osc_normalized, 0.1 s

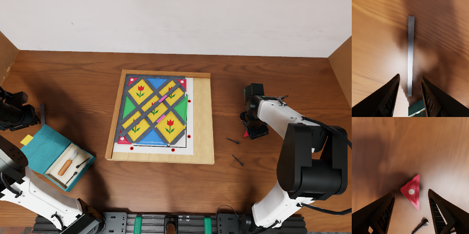R 349 -325 27, 8 -34 -94, -96 -28 1, 62. L 335 533 79, 17 7 -98, 36 -93 0, 38. Camera 48 -1 751, 43 -1 -90, 1 -100 2

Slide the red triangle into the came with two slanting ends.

[0.003, 0.000, -0.014, 0.000, 0.000, 0.000, -0.39, 0.000, 0.000, 0.000, 0.000, 0.000, 0.000, 0.15]
